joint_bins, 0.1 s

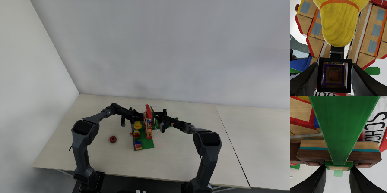R joints 8 115 -55 -65 -61 -48, 418 -62 179, 48 85 -19, 25 7 96, 30. L joints -11 113 -74 -71 57 -88, 385 53 173, 11 -87 -49, 93 26 -25, 43. Camera -93 -7 906, 69 4 -72, 10 -99 3

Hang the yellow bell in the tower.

128 128 128 128 128 128 50 128 128 128 128 128 128 0
